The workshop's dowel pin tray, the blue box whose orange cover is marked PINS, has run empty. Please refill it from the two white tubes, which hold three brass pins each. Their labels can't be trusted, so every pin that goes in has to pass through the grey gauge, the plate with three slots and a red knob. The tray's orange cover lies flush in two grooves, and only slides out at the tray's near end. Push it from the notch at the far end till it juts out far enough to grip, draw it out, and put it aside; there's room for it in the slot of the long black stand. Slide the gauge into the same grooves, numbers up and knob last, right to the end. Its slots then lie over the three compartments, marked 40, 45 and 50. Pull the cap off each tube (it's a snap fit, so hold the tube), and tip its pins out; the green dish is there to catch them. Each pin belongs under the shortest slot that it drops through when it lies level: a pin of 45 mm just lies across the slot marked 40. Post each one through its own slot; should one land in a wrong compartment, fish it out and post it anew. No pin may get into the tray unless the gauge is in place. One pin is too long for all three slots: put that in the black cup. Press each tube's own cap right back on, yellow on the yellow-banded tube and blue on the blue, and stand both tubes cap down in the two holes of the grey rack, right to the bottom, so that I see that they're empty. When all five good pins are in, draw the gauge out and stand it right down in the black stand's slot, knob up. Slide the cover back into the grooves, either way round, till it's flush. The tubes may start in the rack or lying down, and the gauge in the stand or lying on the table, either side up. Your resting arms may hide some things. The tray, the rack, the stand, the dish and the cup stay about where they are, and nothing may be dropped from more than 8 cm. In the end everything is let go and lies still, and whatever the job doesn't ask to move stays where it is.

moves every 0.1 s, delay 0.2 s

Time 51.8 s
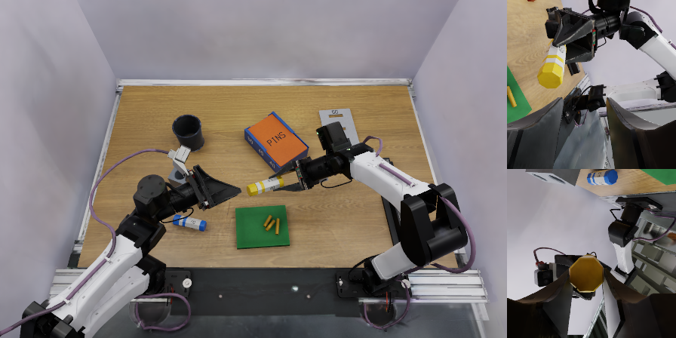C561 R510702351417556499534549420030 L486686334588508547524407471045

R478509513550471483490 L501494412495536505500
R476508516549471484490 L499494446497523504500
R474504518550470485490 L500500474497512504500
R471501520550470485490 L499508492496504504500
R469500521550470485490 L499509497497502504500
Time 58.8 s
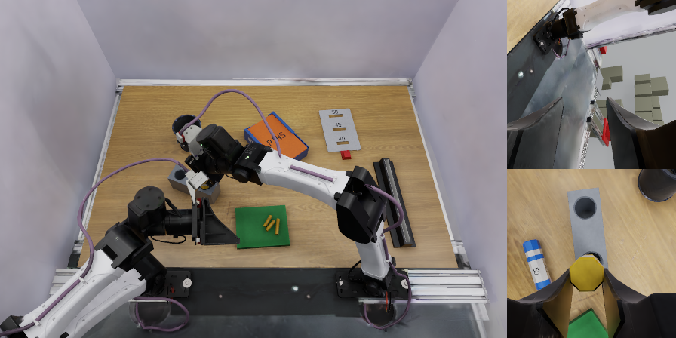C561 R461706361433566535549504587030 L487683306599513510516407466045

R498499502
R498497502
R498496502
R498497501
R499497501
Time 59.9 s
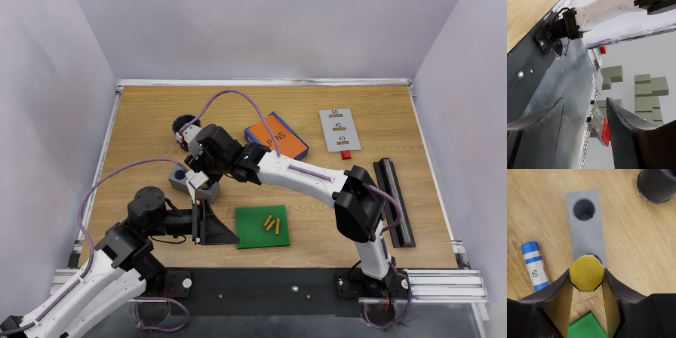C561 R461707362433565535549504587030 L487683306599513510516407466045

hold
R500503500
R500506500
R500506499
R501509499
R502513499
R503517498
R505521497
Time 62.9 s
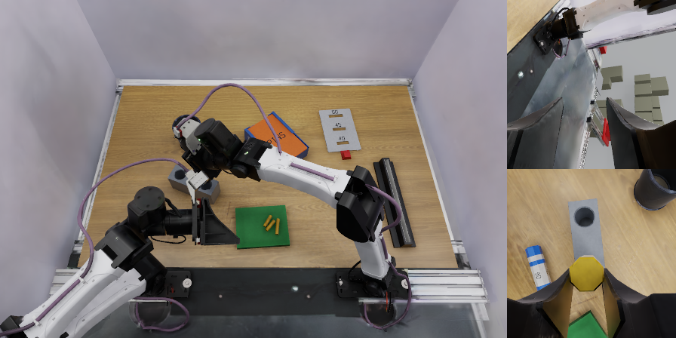C561 R460702363432564536549503587030 L487683306599513510516407466045

R505510497497501498490
R505510497497501498490
R505509497
R504505497
R502502498
R501499499
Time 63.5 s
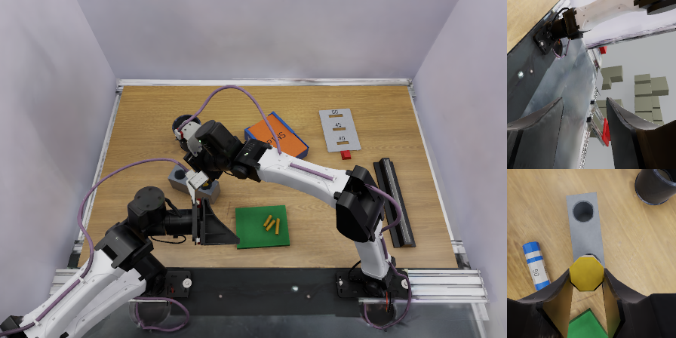C561 R461705362434566535549504587030 L487683306599513510516407466045

R501498499
R501498499
R501498499
R501498499
hold
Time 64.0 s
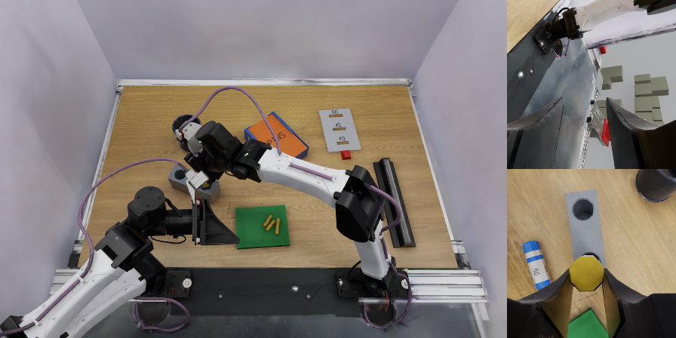C561 R461705362434567535550504587030 L487683306599513510516407466045

hold
R500498499
hold
R500498500
R500497500
R499497500
R499497500
R499497500
R499497500
R499497500
R499499500501500502490
R499500500
R499501499502500503490
R498500499502500503490
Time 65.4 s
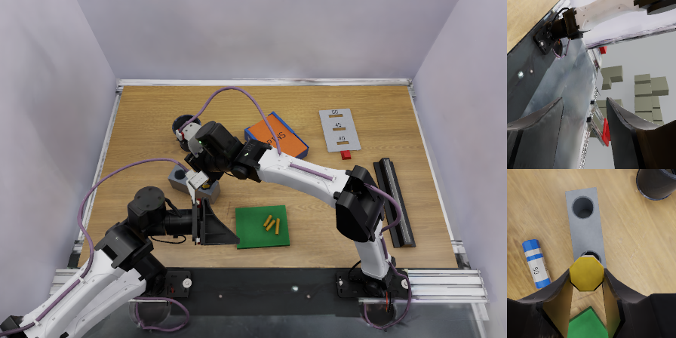C561 R462706362434567534550504587030 L487683306599513510516407466045

R497496500503500504490
R496492502503500504490
R496491502503500504490
R497491502502500504490
R498492502502500503490
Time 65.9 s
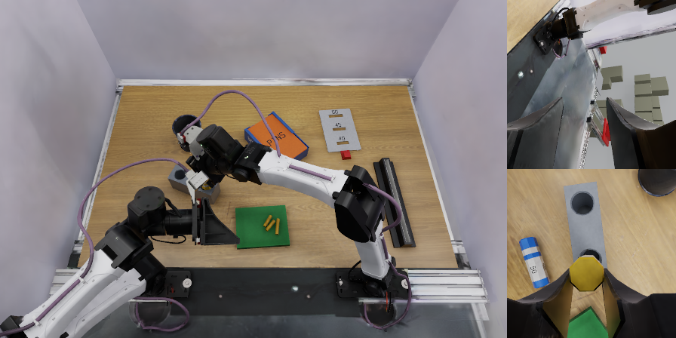C561 R462708362434567534550504587030 L487683306599513510516407466045

R498493502502500503490
R499495501
hold
hold
R500502500
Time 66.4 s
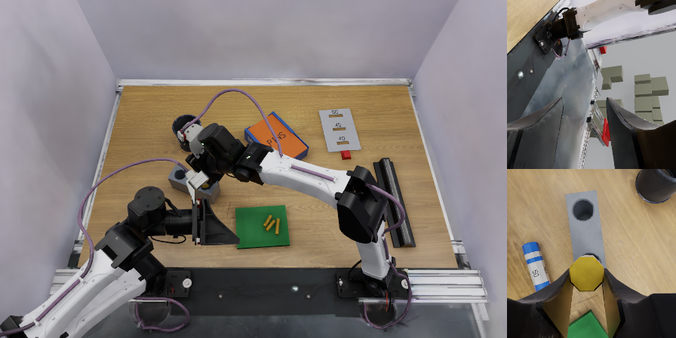C561 R462705362432564536550504587030 L487683306599513510516407466045

R500502500
R500502499
R501502500
R500502500
R501502500
R500502499
R500502500
R500502500
R501502500
R500502500
R500502500
R500502500
R500502500
R500502500
R500502500
R500504499
R501506498499501499490
R501507498
R501507499
R501506500
R500504500
R499503500
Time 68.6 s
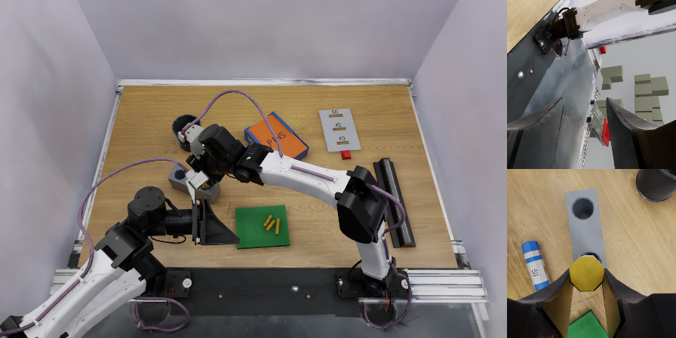C561 R462706362433565535550504587030 L487683306599513510516407466045

R499502500
R499502500
R499502500
R499502500
hold
hold
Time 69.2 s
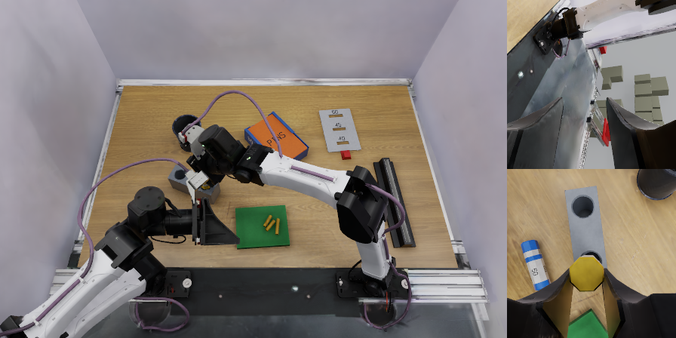C561 R462707362433565535550505586030 L487683306599513510516407466045

hold
hold
hold
hold
R500504500
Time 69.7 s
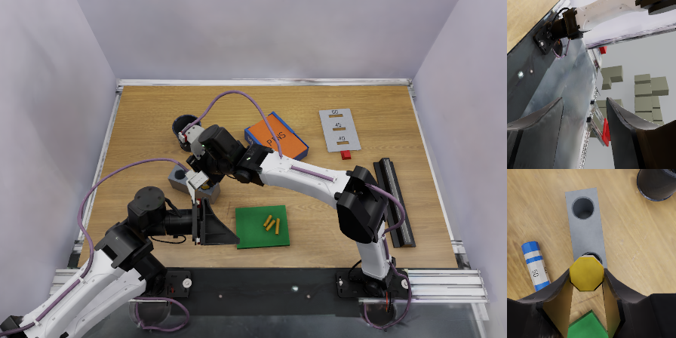C561 R462707362433565536550505586030 L487683306599513510516407466045

R500507500
R500507500
R499507500
R499507500
R499506500
R499508500
R499510499
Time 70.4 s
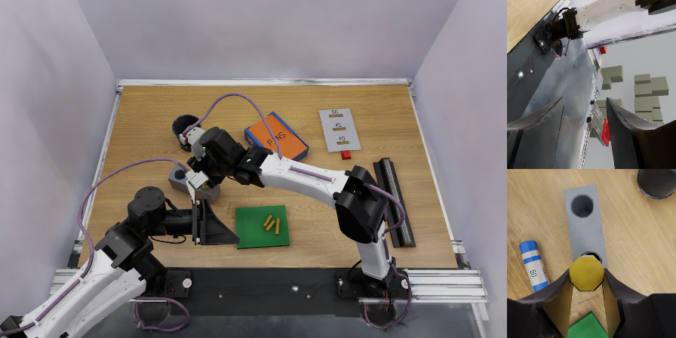C561 R462709362433564536551505586030 L487683306599513510516407466045

R499512499
R500514498
R499513499
R499514499
R499514499
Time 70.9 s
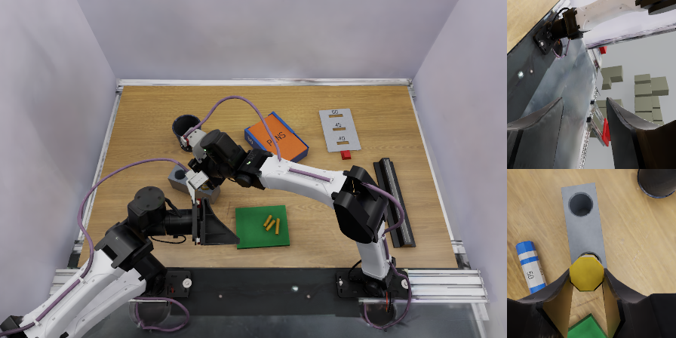C561 R462712362432564537551504586030 L487683306599513510516407466045

R499516499
R499517499
R499517499
R499517498
R499518498
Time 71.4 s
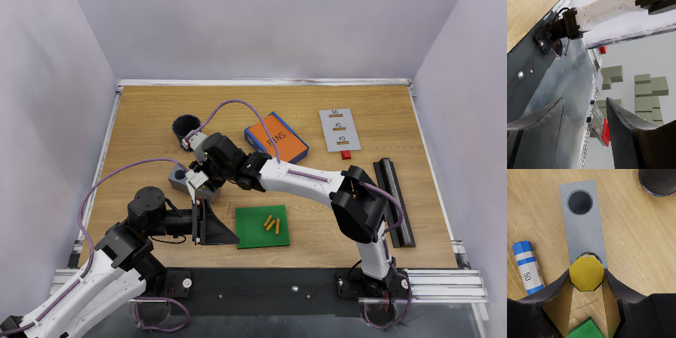C561 R462714362432563537551504586030 L487683306599513510516407466045

R499518498
R499519498498499498490
R499518498
R499518498
R499518498
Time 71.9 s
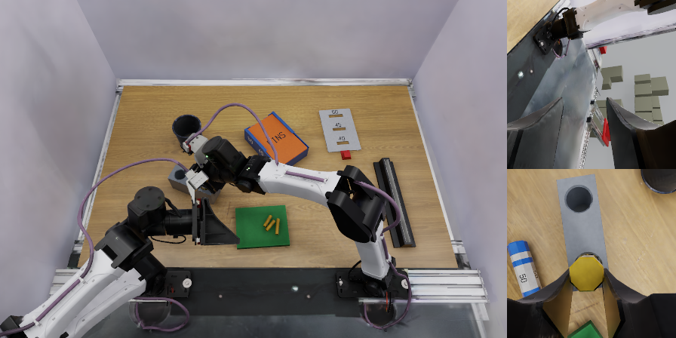C561 R462718362432564537551504586030 L487683306599513510516407466045

R499518498
R500518498
R500517498
R500514498
R500512498
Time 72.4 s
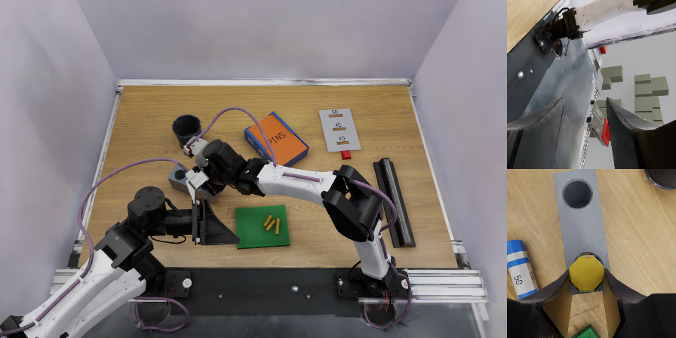C561 R462722362432564537551505586030 L487683306599513510516407466045

R500511498
R500510498
R500509498
R501506499
R501503499
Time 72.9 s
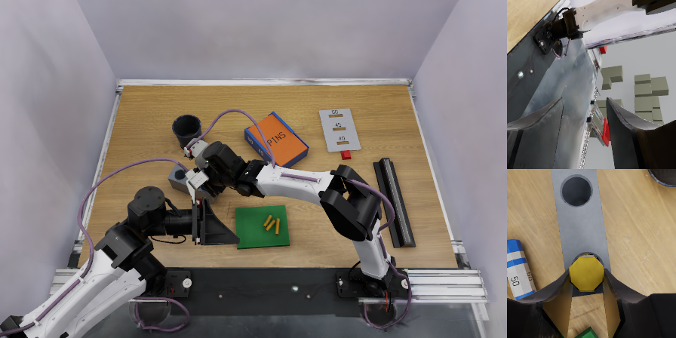C561 R462724362433564537551505586030 L487683306599513510516407466045

hold
hold
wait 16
R501501499500499500515
R500501499500499500515
R501501499500499500514
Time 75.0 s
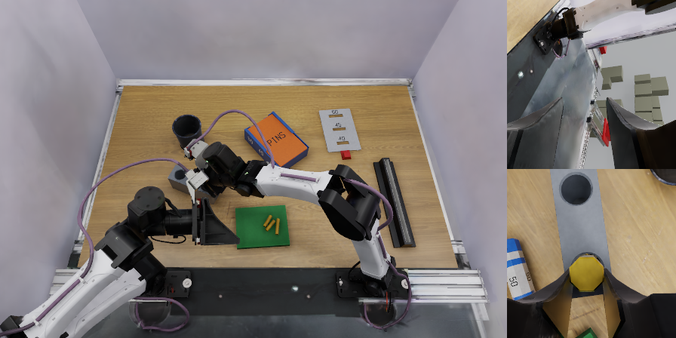C561 R462724362433565536551505586030 L487683306599513510516407466045

R502501501
R503501502
R503501502
R503502502
R515482497499503497500
R528463493498504495500
R537460501494509495500
R537457514493514497500
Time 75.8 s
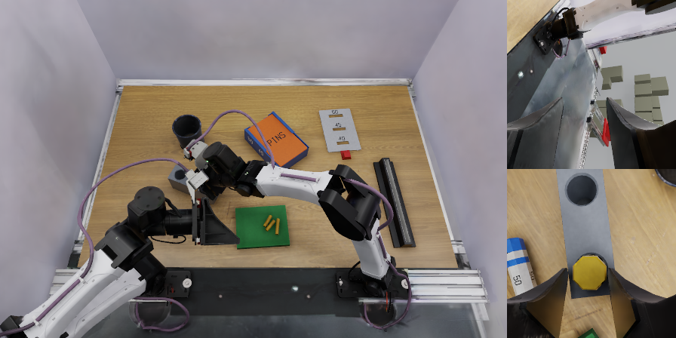C561 R463724360433567533549506587044 L487683306599513510516407466045

R544467540493523501500
R553479561492529502500
R557484572497529504500 L498525500502507517500
R553481576503525506500 L495550500504514534500
R545477575512518507500 L488570500509522546500
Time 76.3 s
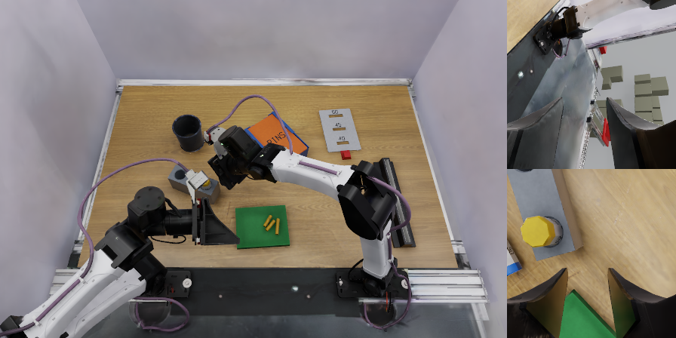C561 R483721372447576537568513572044 L487684306598515510517408465045

R541474575518513506500 L480581497513529550500
R536473569521509505500 L470576495518533547500
R534469566522507504500 L465563494521536542500
R522472547517505503500 L462546501524538537505
R512475531512504503500 L462538507523538534505
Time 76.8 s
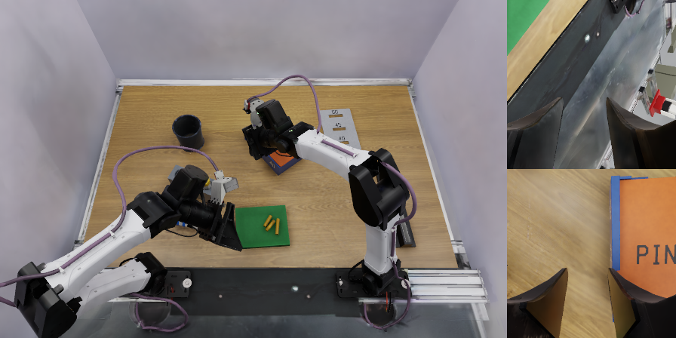C561 R503721395454572553581509558044 L484709309574566489552433447045

R501477518509503503500 L461533512522539534500
R495478512508501503500 L460528515520540534500
R495478512508501503500 L460522520518541534500
R494478511508501503500 L461517523517541534500
R495478512508501503500 L462513527516541534500
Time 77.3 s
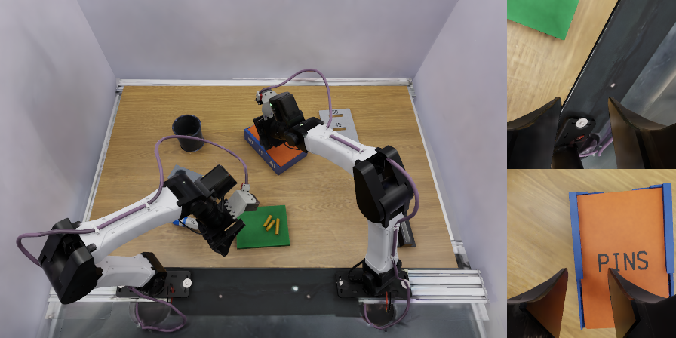C561 R508720400456570556583507556044 L475722315537592485540470413050

R495478512508501503500 L463510530514542534500
R495479511508501503500 L465506534513542535500
R495480510507501503500 L467504537512541536500
R496482508506501502500 L471504536510538534500
R497485505504501502500 L474505534508534532500
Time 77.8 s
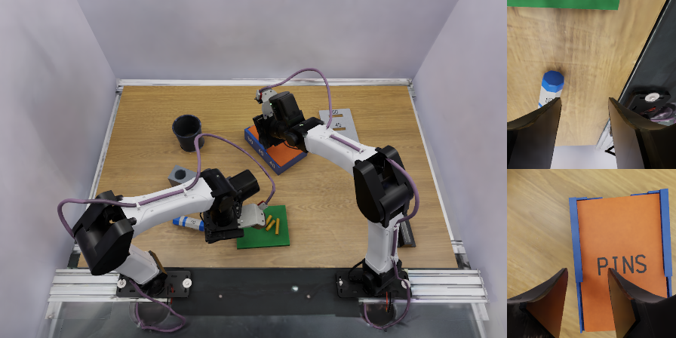C561 R508719401456568559583506556044 L467728326496600496501496400050

R497488503503500501500 L479505522504522523505
R498492500 L484505509500512515505
R498497498 L490500502499506508500
R499501497 L492498499499504506500
R500503497 L491498497498503506500
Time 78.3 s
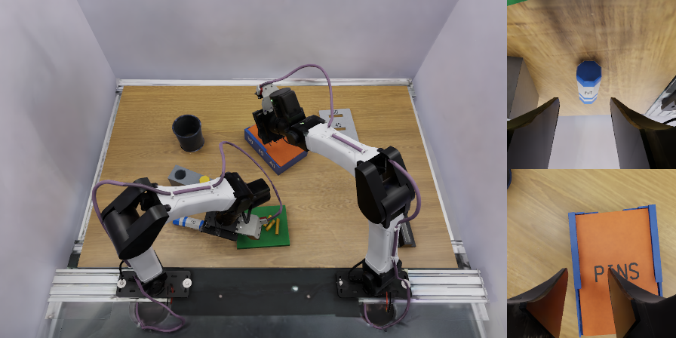C561 R507715403455564562583505555044 L463732334474596506478500402054

R500503498 L491498497498503506500
R501503498 L491498496498502506500
R501503498 L491498496498502506500
R501503498 L491498496498502506500
R501503498 L492498496498502505500
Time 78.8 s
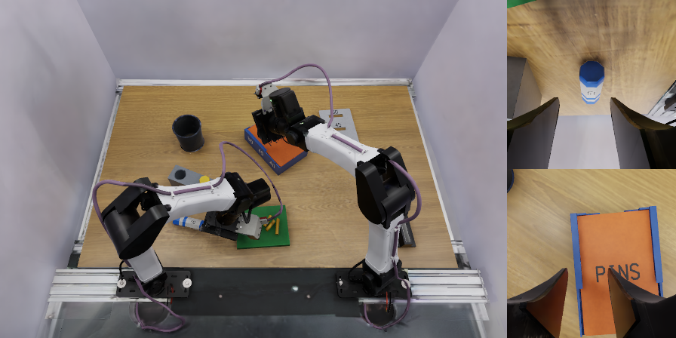C561 R507715403455564562583505555044 L463732335473596507477501403054

R501503498 L494498496498501504500
R501503498 L496498497
R501503498 L497499498
R501503499
R501503498
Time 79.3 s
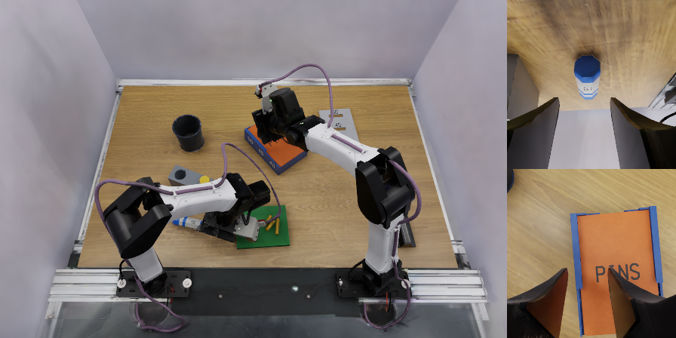C561 R507715403455564562583505555044 L461732334468595506476498403054

R501503499
R501503499
R500502499
R500502499
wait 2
L498517503501501498500
L495533507502502496500
L492537506502502497500
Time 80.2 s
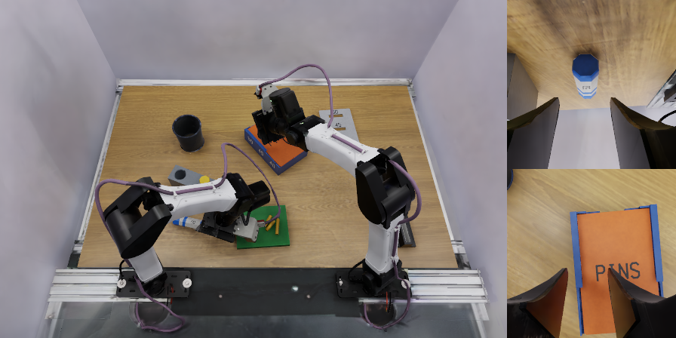C561 R507715403455564562583505555044 L461732334468595505475497403054

L493533506
L497521507502500498500
L497514505501499499500
L497509504
L496507502
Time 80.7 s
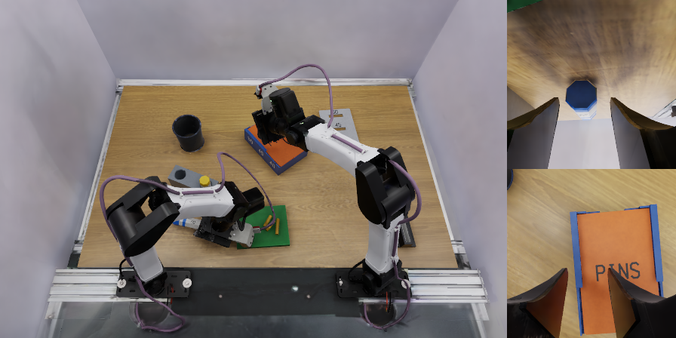C561 R507715403455564562583505555044 L458741334469595506473498404054

L496506501
L496505501
L497505501
L497504501
L497504501
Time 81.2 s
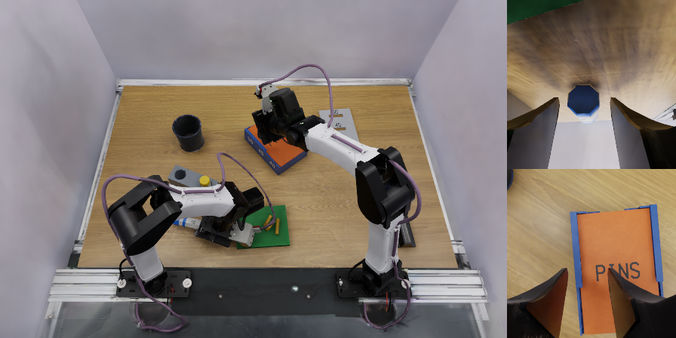C561 R507715403455564562583505555044 L458742334469595506473498404054

L498502501
L499501501500500500460
L500500501500500500460
L500500500500500500460
L500500500500500500471
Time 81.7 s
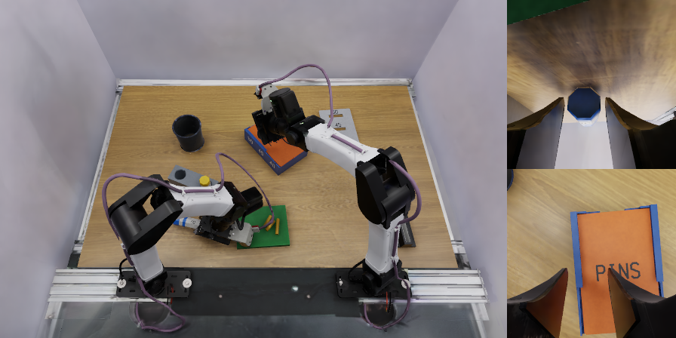C561 R507715403455564562583505556044 L457743334469595506474498403030

L500500500500500500471
L500500500500500500471
L496473495498498502490
L492445491496497503490
L503440491493488499490
L517443493492479493490
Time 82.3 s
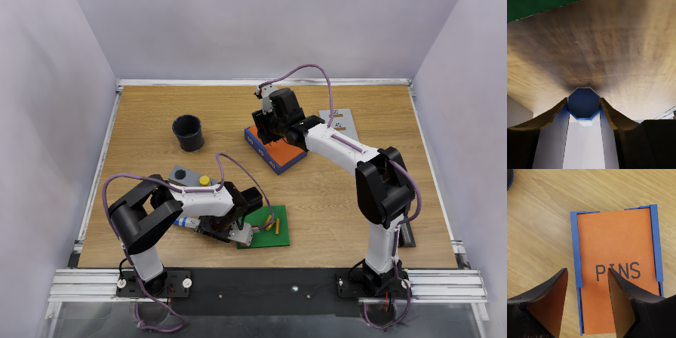C561 R507715403455564562583505556044 L456741334467594504474495404030

L534468494487464484490
L544490491482453478490
L549500491479450474490
L554499493480451471490
L560490497482453468490
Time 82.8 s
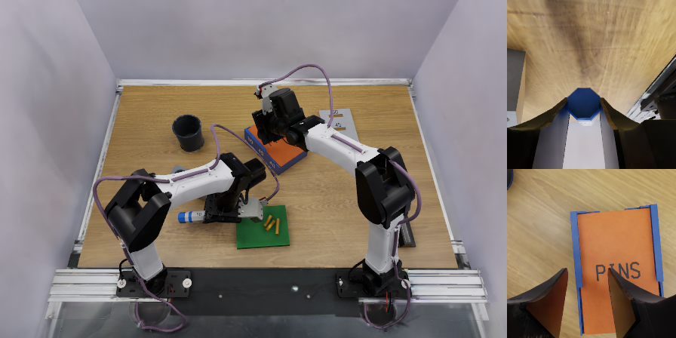C561 R507715403455565562583505556044 L466731336486598484510485402030

L564483503483454466490
L564476506481455466490
L562472508478456465490
L559465509475458465490
L556460510473460464490
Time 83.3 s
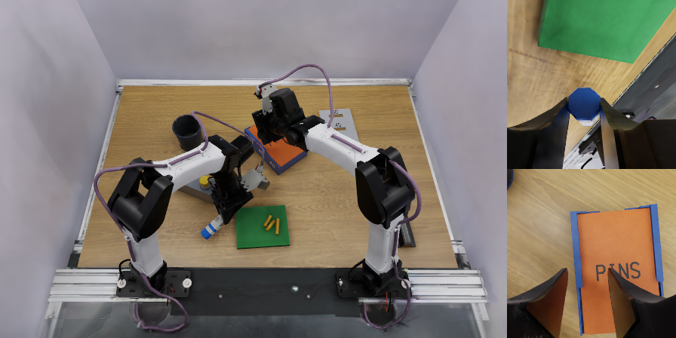C561 R507715403455565562583505556044 L480731337530591470550458424030

L548456507468463465490
L542453504464465465490
L532449502460469466490
L526445503458472465490
L519443507461477467490
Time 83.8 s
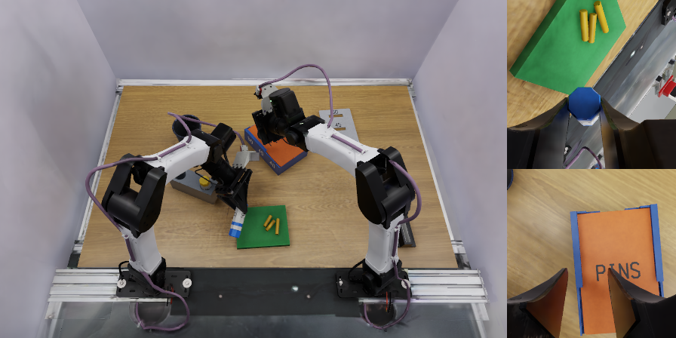C561 R507715403455565562583505556044 L491723341569565469558424471030

L513444509463481469490
L509455508476489476490
L507467505486495483490
R505486466498493484500 L506475501492499488490
R510472432496486469500 L506478499495500489490
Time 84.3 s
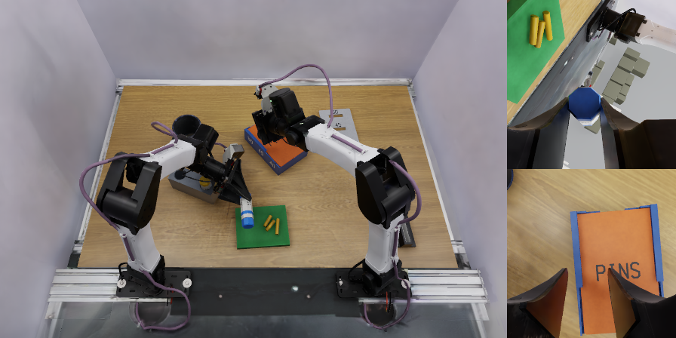C561 R507715403455565562583505556044 L493714345588539472543410511030

R514461407498477457500 L506479499495500490490
R518446402504471453500 L505479499496500490490
R529450414509470453500 L505479498496501490490
R538464425511470450500 L505479497496501490490
R539478439512471450505 L505480498496501490490
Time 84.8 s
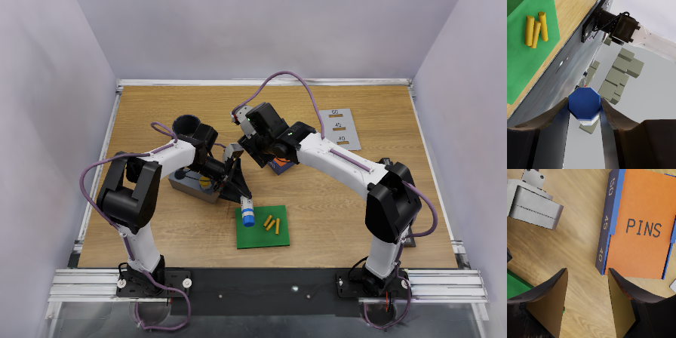C561 R503704372468580550560476577044 L493714345588538473542410512030

R536481448514471451505 L504482498497501491490
R530481458516471454500 L503485499498501493490
R527478463518470456500 L502489499499501495490
R522479468520470457500 L501492500500500497490
R518481471522469457500 L501495500
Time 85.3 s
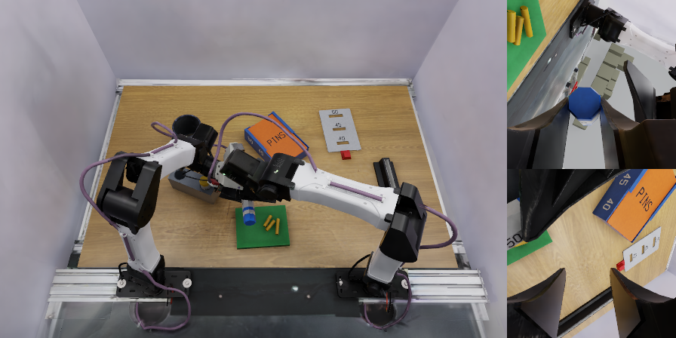C561 R507700347491584553504447585048 L494711344591530471536408516030

R510483474525469459500 L501497501
R504485475526469460500 L500498501
R495488475529469461500
R488491474531469462500
R482498471533469463500
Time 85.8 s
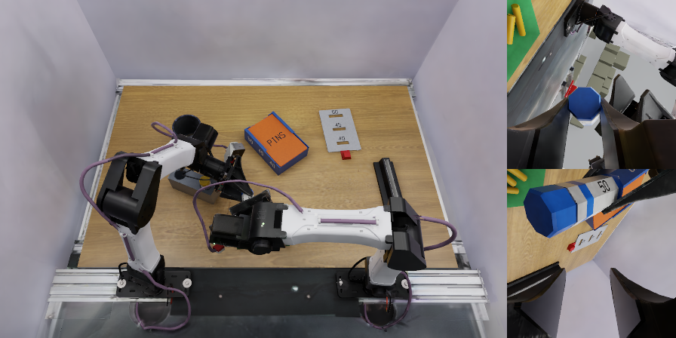C561 R506697331497571570448439560048 L494710344591529471535408518030

R478500469534468466500
R476503471533470471505
R474506473532472477505
R482506488523482485505
R490505502515491490500
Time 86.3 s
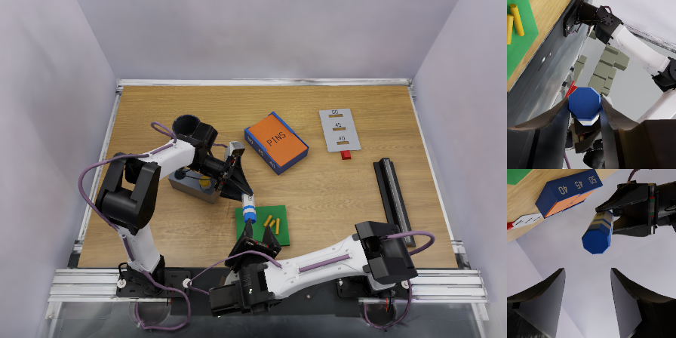C561 R498703316487549587411455512053 L494709344591529471534408517030

R495498509509498495500
R497493510507500497500
R499493508507500497500
R501493508507500497500
R502493508507501497500
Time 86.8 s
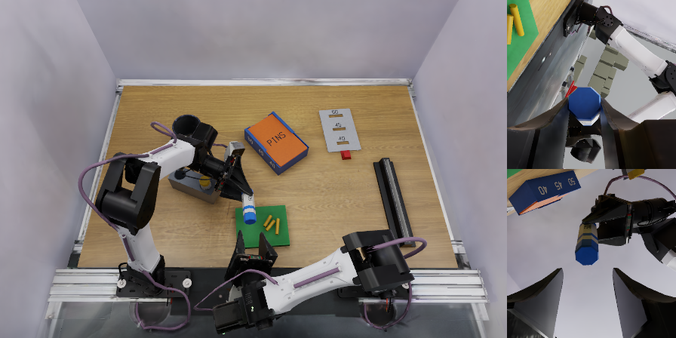C561 R495706314482543588408460501054 L494709344591529471534408517030

R502493508507501497500
R502493508506501497500
R502495505505501497500
R502498503503500497500
hold
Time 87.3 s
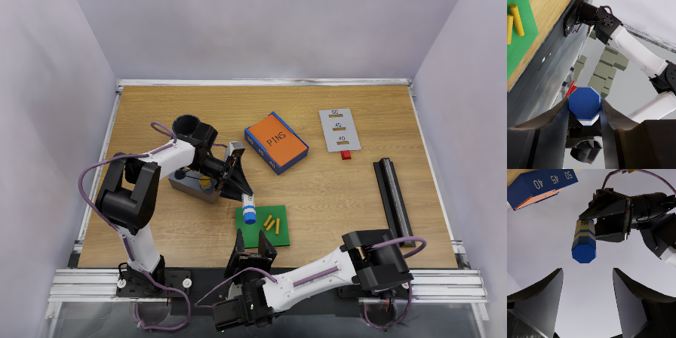C561 R495704316483539590408461500054 L494709344591529471534408517030

hold
hold
hold
R496506517
R491511534500498500500
R494511534499499501500
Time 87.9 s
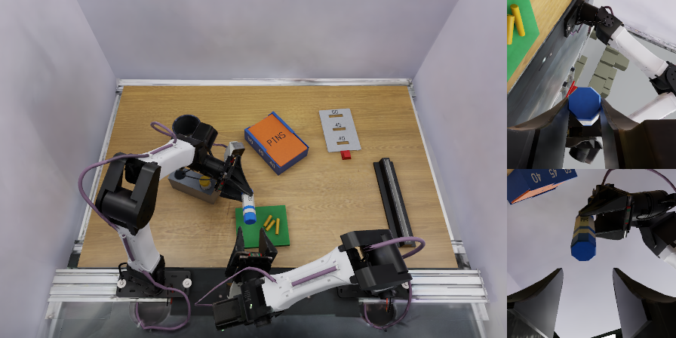C561 R495705316484538591407464498054 L494709344591529471535408516030

R494503522498499505500
R489493504498498508500
R491493498498498508500
R494495498498499506500
R495495498498499506500
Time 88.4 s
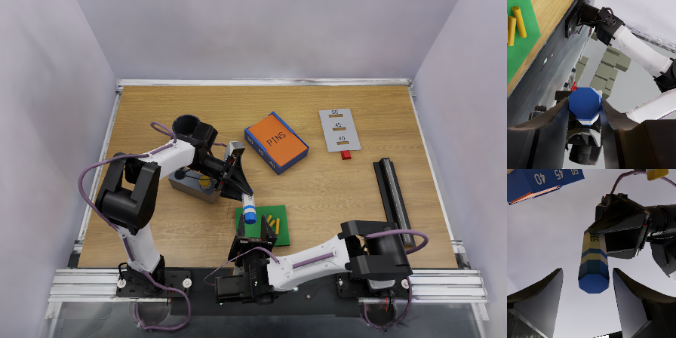C561 R496709326488537592405469500054 L494709345591530471535408516030

R496495498498499506500
R496495498498499506500
R497495498498499506500
R498496498498499504500
R499499498498499502460
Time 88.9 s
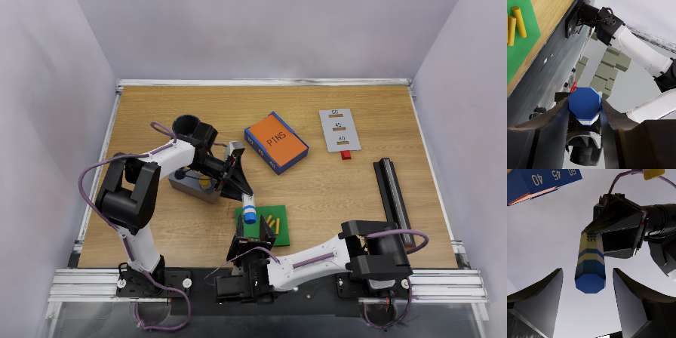C561 R495708326486537592406466499054 L494709345591530471535408516030

R499502498498499500460
R499503498498500499460
R499503498498500499471
R499503498498500499471
R499503499498500500471
